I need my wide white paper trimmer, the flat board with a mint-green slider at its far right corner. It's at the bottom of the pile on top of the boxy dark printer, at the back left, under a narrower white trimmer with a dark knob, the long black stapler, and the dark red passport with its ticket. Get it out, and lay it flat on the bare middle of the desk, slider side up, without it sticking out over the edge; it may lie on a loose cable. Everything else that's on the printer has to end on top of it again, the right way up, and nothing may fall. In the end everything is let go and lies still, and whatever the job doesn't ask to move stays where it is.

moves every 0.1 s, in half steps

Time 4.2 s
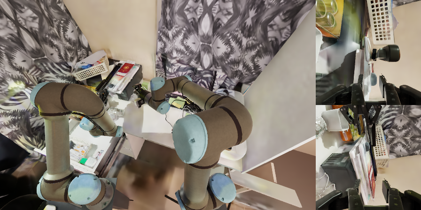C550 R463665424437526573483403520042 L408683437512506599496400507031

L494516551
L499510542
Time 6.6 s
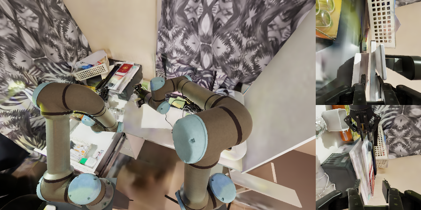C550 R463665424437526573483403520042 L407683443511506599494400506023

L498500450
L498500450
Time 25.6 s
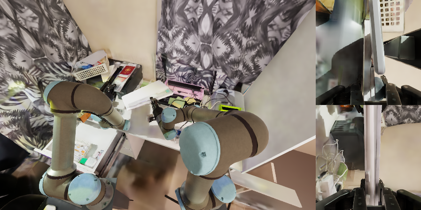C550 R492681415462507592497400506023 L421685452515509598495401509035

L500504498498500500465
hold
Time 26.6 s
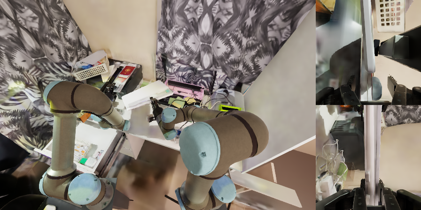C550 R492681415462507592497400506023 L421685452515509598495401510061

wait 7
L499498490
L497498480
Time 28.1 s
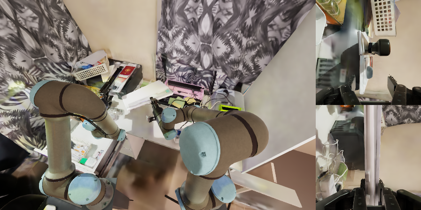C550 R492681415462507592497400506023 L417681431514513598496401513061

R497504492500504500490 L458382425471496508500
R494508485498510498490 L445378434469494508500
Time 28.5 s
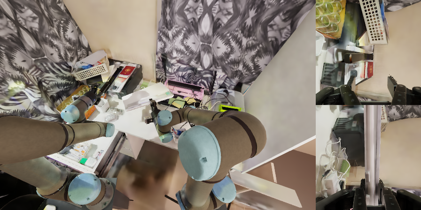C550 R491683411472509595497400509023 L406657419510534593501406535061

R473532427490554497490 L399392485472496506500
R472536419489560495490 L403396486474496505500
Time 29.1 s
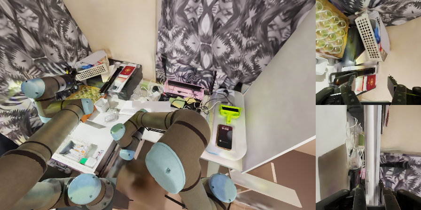C550 R483695389527520594502402520023 L385635416506552585503415552061

R471588447496526499490 L488486498
R473594463498512498490 L494492497
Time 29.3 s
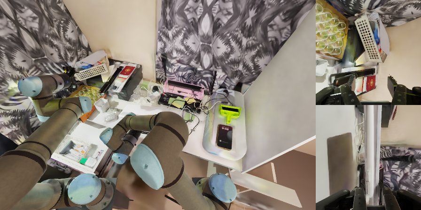C550 R480703384534521592503402521023 L384634416506553585503415553061

R483582480
R488564487
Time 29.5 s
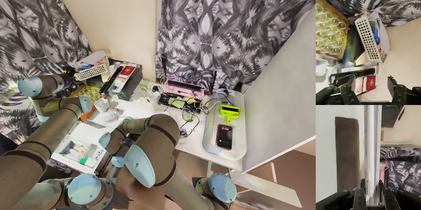C550 R478709382535521591503402521023 L384634416506553585503415553061

R496542497
R498530498
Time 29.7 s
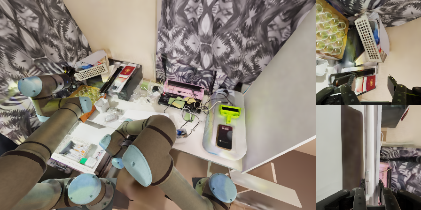C550 R478714382535521591503402521023 L384634416506553585503415553061

R500514500
R502504500
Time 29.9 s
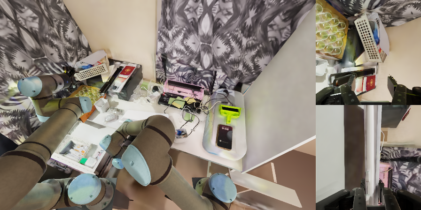C550 R478715382535521591503402521023 L384634416506553585503415553061

hold
hold
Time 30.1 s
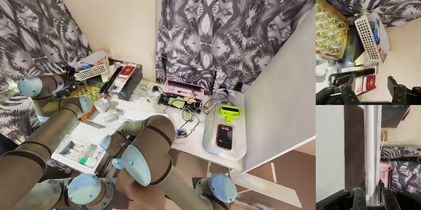C550 R478716382535521591503402521023 L384634416506553585503415553061

R500498500500500500526
R500498500500500500526
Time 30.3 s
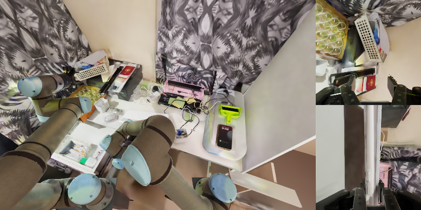C550 R478716382535521591503402521023 L384634416506553585503415553061

R500498500500500500526
R500498500500500500519
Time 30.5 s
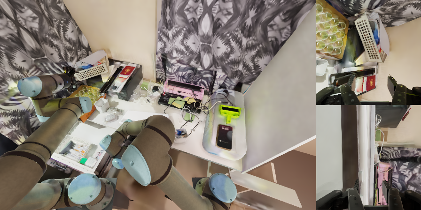C550 R478715382535521591503402521042 L384634416506553585503415553061

R500498500500500500508
hold
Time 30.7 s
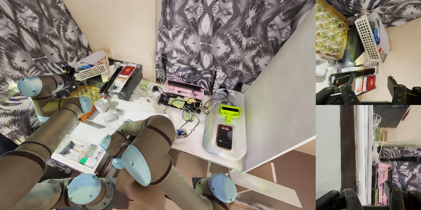C550 R478715382535521591503402521050 L384634416506553585503415553061

hold
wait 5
R500502500496500502500
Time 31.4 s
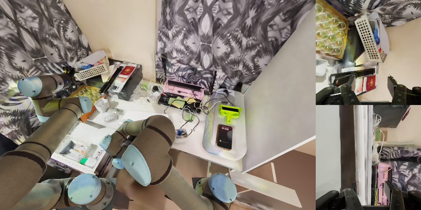C550 R478715382535521591503402521050 L384634416506553585503415553061

R500504502493500505500
R501508504481502510500
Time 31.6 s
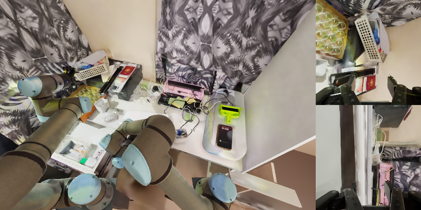C550 R478716382534525591505403525050 L384634416506553585503415553061

R503512506472502516500
R503516506460502521500
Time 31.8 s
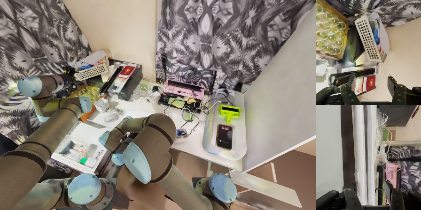C550 R478716382534532588508405531050 L384634416506553585503415553061

R503518506456502522500
R501514504458502519500
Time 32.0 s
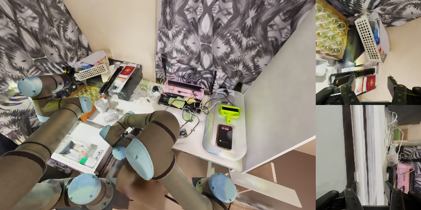C550 R479719383531550581516413547050 L384634416506553585503415553061

R501514504464502517500
R497508494475500511500
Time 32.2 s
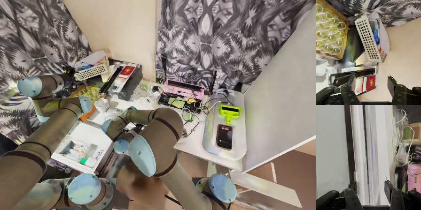C550 R479719383529558576520419555050 L384634416506553585503415553061

R494506485485500508500
R491502475494500503500
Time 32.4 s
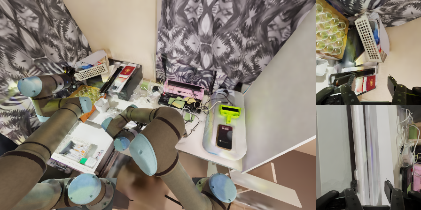C550 R478720382528563572522422559050 L384634416506553585503415553061

R488502471
R488500471
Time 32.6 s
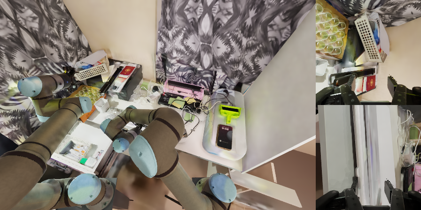C550 R477720379527564572523423560050 L384634416506553585503415553061

R488502471
R493492465
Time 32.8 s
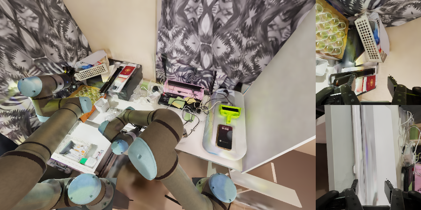C550 R476719376527564572523423560050 L384634416506553585503415553061

R497484458
R508456453
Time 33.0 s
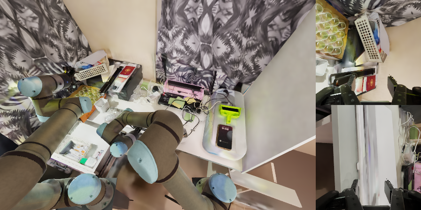C550 R476717373527564572523423560050 L384634416506553585503415553061

R516436452
R520428455
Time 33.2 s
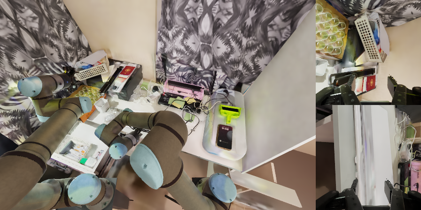C550 R478711368527564572523423560050 L384634416506553585503415553061

R519434459
R514454470
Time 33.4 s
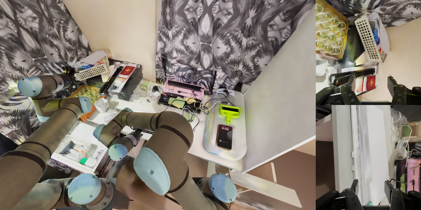C550 R479705365527564572523423560050 L384634416506553585503415553061

R511468478
R505488489
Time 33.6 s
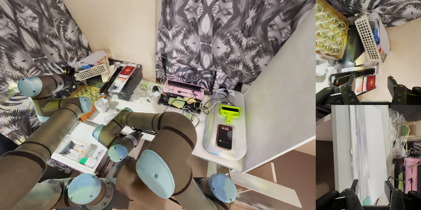C550 R480703363527564572523423560050 L384634416506553585503415553061

R501494496
hold
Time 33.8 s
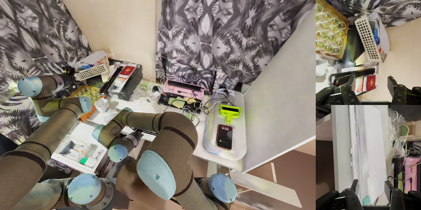C550 R480702363527564572523423560050 L384634416506553585503415553061

hold
hold
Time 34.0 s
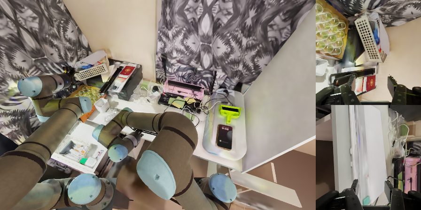C550 R480702363527564572523423560050 L384634416506553585503415553061

hold
hold
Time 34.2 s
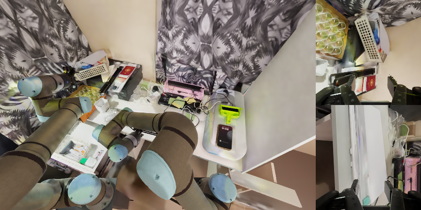C550 R480702363527564572523423560050 L384634416506553585503415553061

hold
hold
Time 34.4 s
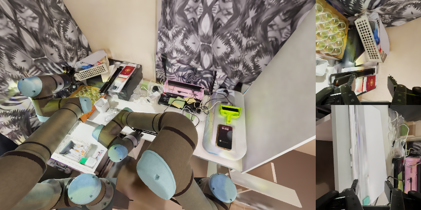C550 R480702363527564572523423560050 L384634416506553585503415553061

hold
hold
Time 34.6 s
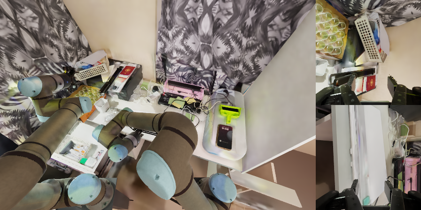C550 R480702363527564572523423560050 L384634416506553585503415553061

hold
hold
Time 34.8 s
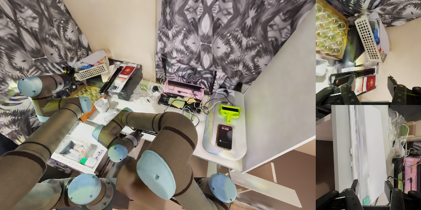C550 R480702363527564572523423560050 L384634416506553585503415553061

done
